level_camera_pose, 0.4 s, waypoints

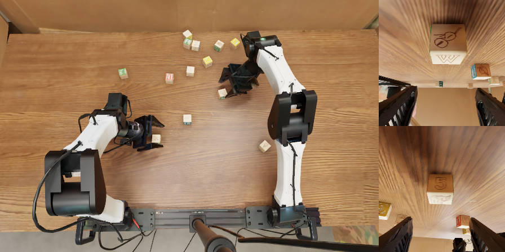R 134 828 431, -51 85 -11, 27 4 -96, 63. L -100 826 246, 71 71 4, -2 -3 100, 64. Camera 893, 0 95 32, 100 0 0
R533707358449585489527504404063 L475707311571571504498497600064

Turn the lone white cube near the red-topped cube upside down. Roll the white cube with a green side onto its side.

L474708312569572504500495600063
